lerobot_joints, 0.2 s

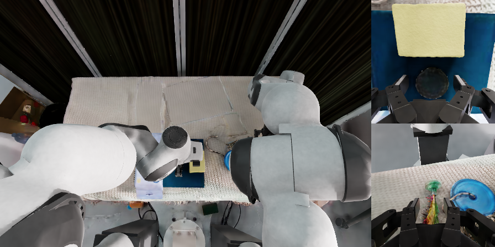R joints 26 44 -39 -106 21 90 117, 413 -316 65, -74 13 -66, 16 99 2, 40. L joints 6 15 -31 -152 24 164 -7, 354 39 33, -1 -1 -100, -100 -7 1, 72. Camera 185 6 879, 38 2 -93, 6 -100 1
{"right_j1.pos": 26.0, "right_j2.pos": 44.3, "right_j3.pos": -39.4, "right_j4.pos": -106.3, "right_j5.pos": 21.2, "right_j6.pos": 90.2, "right_j7.pos": 117.0, "right_grip.pos": 47, "left_j1.pos": 5.6, "left_j2.pos": 14.7, "left_j3.pos": -31.0, "left_j4.pos": -152.3, "left_j5.pos": 24.5, "left_j6.pos": 163.5, "left_j7.pos": -6.8, "left_grip.pos": 85}

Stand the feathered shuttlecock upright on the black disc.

{"right_j1.pos": 26.0, "right_j2.pos": 44.3, "right_j3.pos": -39.4, "right_j4.pos": -106.3, "right_j5.pos": 21.2, "right_j6.pos": 90.2, "right_j7.pos": 117.1, "right_grip.pos": 47, "left_j1.pos": 12.9, "left_j2.pos": 4.4, "left_j3.pos": -41.4, "left_j4.pos": -154.9, "left_j5.pos": 7.9, "left_j6.pos": 157.8, "left_j7.pos": 6.1, "left_grip.pos": 85}
